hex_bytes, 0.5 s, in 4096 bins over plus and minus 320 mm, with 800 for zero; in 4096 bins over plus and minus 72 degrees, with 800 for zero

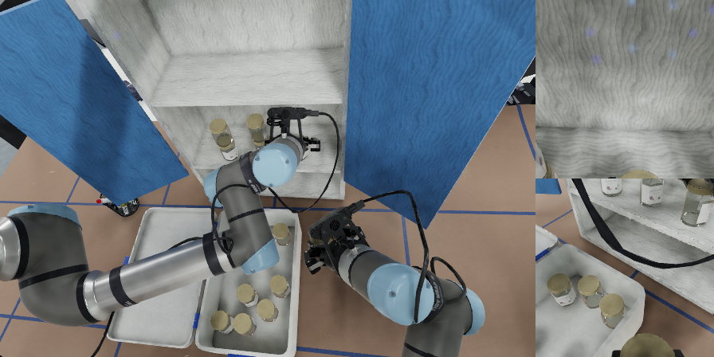R -3 711 269, -35 74 57, 85 0 52, 47. L -41 683 545, 11 68 72, 99 0 -15, 47. Camera 923, -15 84 53, 98 18 0

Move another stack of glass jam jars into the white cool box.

80B7E980D80A8007F5EB47427D068F7ED80180FEC6
